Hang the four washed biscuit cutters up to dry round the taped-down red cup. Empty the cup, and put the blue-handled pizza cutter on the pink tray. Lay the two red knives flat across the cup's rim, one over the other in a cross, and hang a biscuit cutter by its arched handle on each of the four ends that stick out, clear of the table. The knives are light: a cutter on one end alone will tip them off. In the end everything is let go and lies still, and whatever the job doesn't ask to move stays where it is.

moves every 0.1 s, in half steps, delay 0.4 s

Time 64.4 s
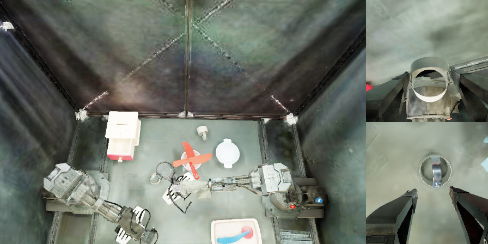C563 R497785310482597518570500571039 L440790278457586527451503413051

R505528512500502494492
R505526512500502494492
R503524509500502494484
R503524509500502494484
R501518509499502496484
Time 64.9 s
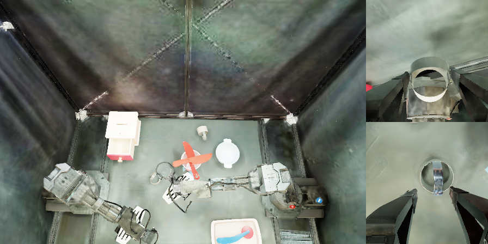C563 R496788310481597518570501571038 L440790278457586527451503413051

R500508506500500500487
R497502501500500500489
R498500499500498500491
R500500500500500500495
R501500498500500500495
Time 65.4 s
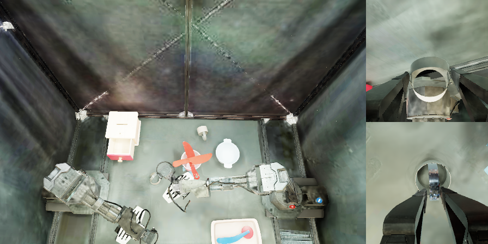C563 R497791312484597518571499570014 L440790278457586527451503413051

R494476486500500500495
R486452472
R478434462
R475430452
R482452463
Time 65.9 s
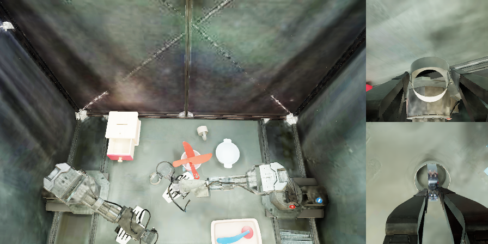C563 R497791312484597518571499570012 L440790278457586527451503413051

R490474478
R497492491
R497494495
R497496495
R497496495
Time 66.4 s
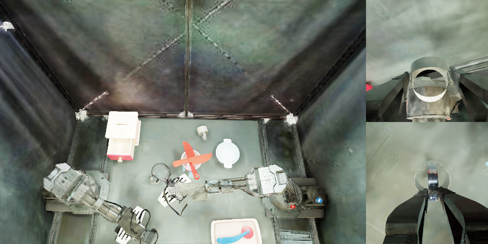C563 R493780306485597518571498571012 L440790278457586527451503413051

R497496495
R497496497
R497496497
R499498497
hold
hold
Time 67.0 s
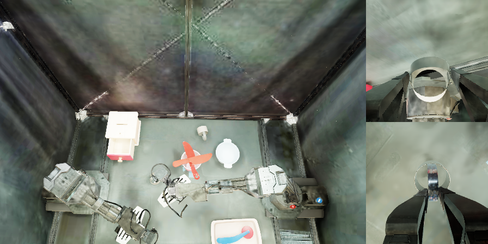C563 R493780306484597518571499570012 L440790278457586527451503413051

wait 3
L506490506495498484490
L512480514489496469490
L513472519485494460490
L514472523486492458490
L515472526486490458490
L514474528486490458490
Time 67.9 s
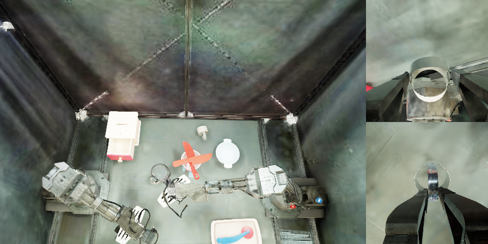C563 R493779305484597518571499570012 L441789279464590524452504412051

L516478530485488460490
L520480531485488460490
R526488485500504500490 L518486531490488465490
R551476476500508500490 L516492530493488470490
R564460463499508502490 L516496528493488475490
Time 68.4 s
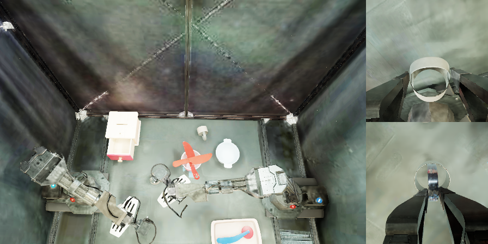C563 R493779305484597518571499570012 L444782282491599512459507409051

R544464472 L512500521495492484490
R550468480499506502490 L514500523495492482490
R564470484498510499490 L515498526496490480490
R572464485497512501490 L518496529495488475490
R576466490498512499490 L518496531493486475490
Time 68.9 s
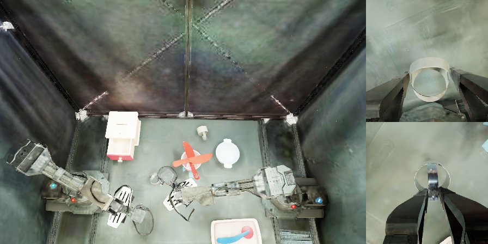C563 R501776300485597518574499567012 L448778288517598503469508405051

R581470496498512499490 L520496531493486475490
R580474504498512499490 L520496531495486475490
R579480514498510499490 L520496531495488475490
R579484521498510499490 L521496532495488475490
R580486525498512499490 L521496534495486475490
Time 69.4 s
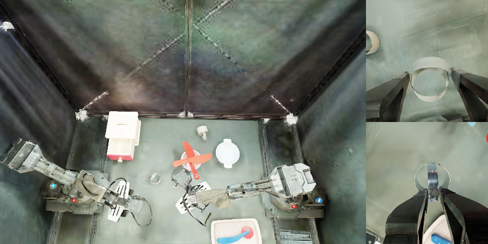C563 R516770298487598518580499560012 L451775292536593499478508403051

R554492521499510497490 L516500524498490485490
R552496533499510497490 L517500526498490485490
R558500543499512496490 L520500529498490480490
R566496550499514497490 L524498537496486478490
R561502559499514497490 L525498541496484478490
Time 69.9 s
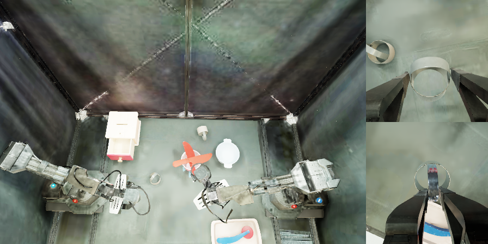C563 R532766300488598517584501555012 L455772298553585499488506401051

R555508565499514497490 L528500544497484476490
R553512571499514496490 L529500547497482476490
R548514574497514495490 L533502550496482478490
R543516576497512495490 L534504553498482479490
R541518578497512495490 L536506558498482479490
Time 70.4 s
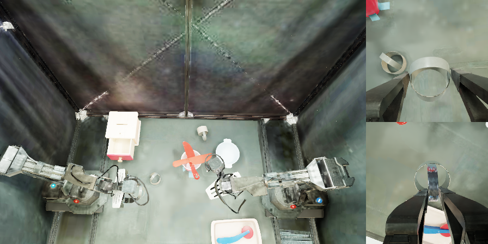C563 R544764309489598517588501548012 L460769304566575501497504400051

R526516552497510497490 L523512539499488489490
R517520553499510497490 L527516542497488491490
R512524562497510497490 L533522550495488488490
R512528577497512495490 L535526561494484486490
R501534582497514495490 L538534560493484487490
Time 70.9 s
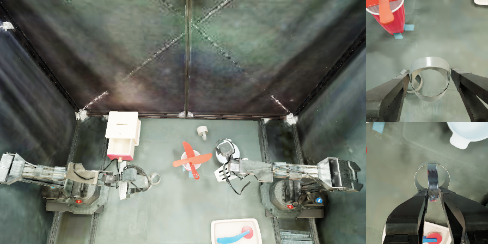C563 R553766325492598517592501540012 L466767315578561509511501401051

R491538575496512492490 L537540549494490492490
R483532566497510495490 L533542542493494496490
R484524552497508497490 L524536531496498499490
R482520538497506497490 L525532520
R478518531497504497490 L527528513500500500490
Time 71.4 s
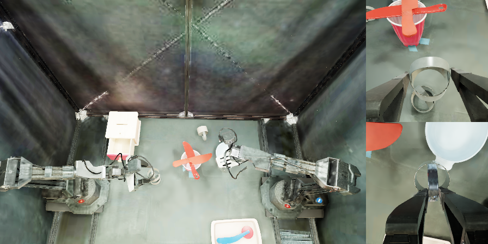C563 R556769338494598517595500532012 L474769325584552516521495402051

R478516524 L527524513
R483514522499504497490 L523518513
R485512521 L519514512
R486512519 L517514512
R488514519 L517514512501498498490
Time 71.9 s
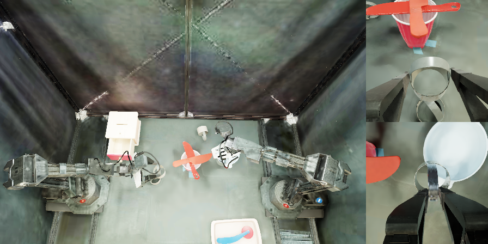C563 R552773347496599516596500528012 L479776330584552516523492403051

R488514519499504497490 L517514512
R488512519 L515512511
R491510514 L510508507
R495508511 L506504506
R497508510 L505504506
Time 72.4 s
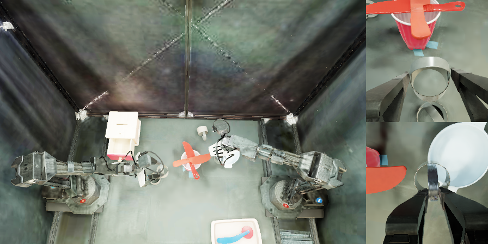C563 R550774350496599516596500527012 L482779331584551516524491403051

R500508508 L505504506
R500508508 L505502506
R498506506 L503502505
R499504504 L503502503
hold
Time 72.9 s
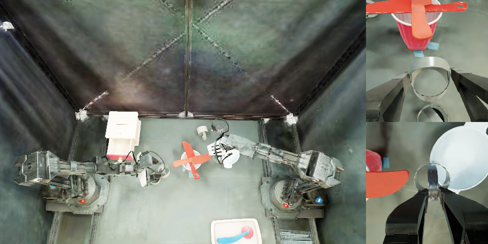C563 R549775351496599516596499526012 L483779331584551516524491403051

hold
hold
hold
R487504494 L514496509498500499490
R471506491500504500490 L528492519496498501490
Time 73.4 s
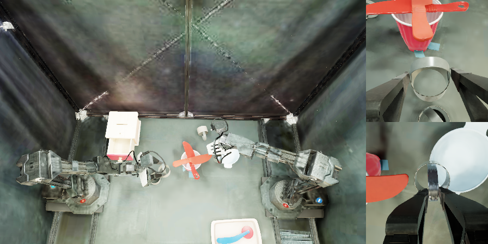C563 R549775351497599515597499526012 L484780332584551517524492403051

R459506485 L539492523
R454502479 L543496522497498501490
R454500479 L545502516
R453498481 L544504512
R459500483 L537506509
R465500485 L530508505
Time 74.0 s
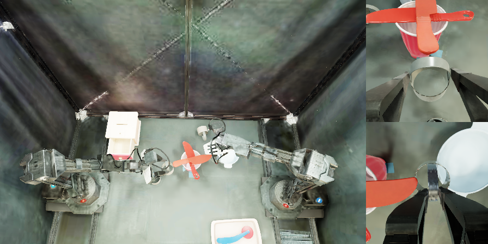C563 R545776351498599515597499523012 L489778335584551517525490404051

R475504486 L521514500
R481508488 L516516497
R488506490 L508510494
R492502491 L504504493
R496498492 L505498491
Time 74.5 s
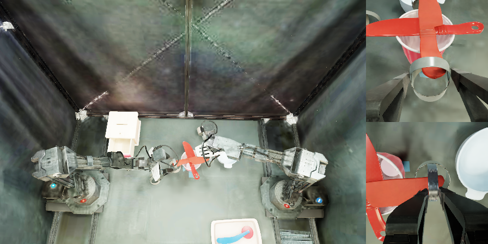C563 R536777349498599515597499523012 L497780338584552517526490404051

R496498492 L502498492
R498498493501498503514 L502496492499502497514
R499498496502500501514 L502496492501502498512
R501498498500500500512 L502496494501502498509
R503498499 L499498496
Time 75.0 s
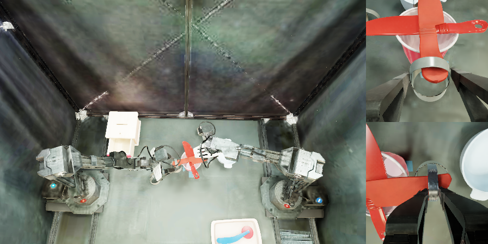C563 R535778348498599515597498523012 L498782339584552518527489404051

hold
hold
hold
R503486499 L489478496
R503472497 L476454495
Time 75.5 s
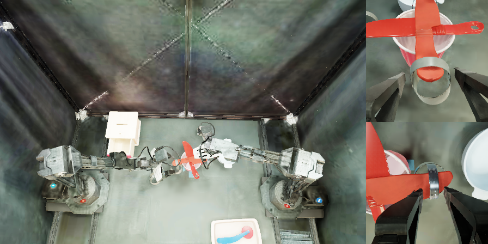C563 R534778347498599516597499524025 L498782338584551517525490404061

R499452497 L472440495
R497442497 L474442496
R497438497 L479452502
R497438495 L484458505
R497448497 L491468510
R495456496 L497476510
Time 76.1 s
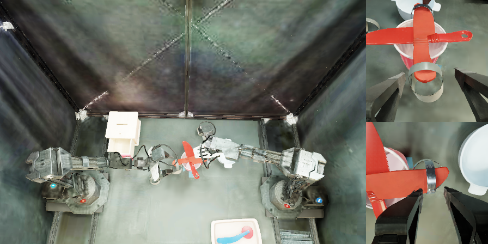C563 R535774347499599515597497523025 L496774336585550516525488404061

R497468497 L501484511
R496472499 L501488511
R496474499 L501488511
R497474497 L501488511
R497472497 L501486511
